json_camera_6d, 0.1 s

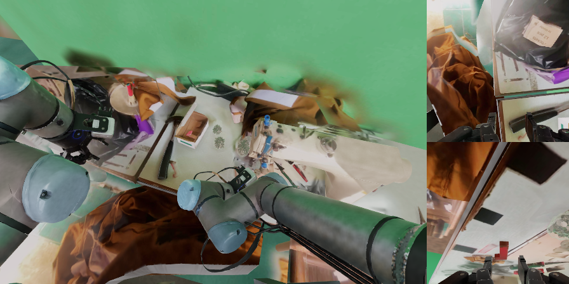R 166 196 704, 75 21 63, -18 -85 50, 36. L -318 21 561, -1 36 93, 42 -85 33, 40. Camera 756, 0 -51 -86
{"right": {"position": [0.166, 0.196, 0.704], "rotation": [-0.635, 0.491, 0.597, -0.185, -0.846, 0.499], "gripper": 0.036}, "left": {"position": [-0.318, 0.021, 0.561], "rotation": [-0.908, -0.395, 0.143, 0.420, -0.845, 0.331], "gripper": 0.040}}

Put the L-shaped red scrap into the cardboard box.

{"right": {"position": [0.185, 0.200, 0.720], "rotation": [-0.636, 0.491, 0.595, -0.179, -0.844, 0.506], "gripper": 0.036}, "left": {"position": [-0.318, 0.021, 0.562], "rotation": [-0.908, -0.395, 0.141, 0.420, -0.845, 0.331], "gripper": 0.039}}
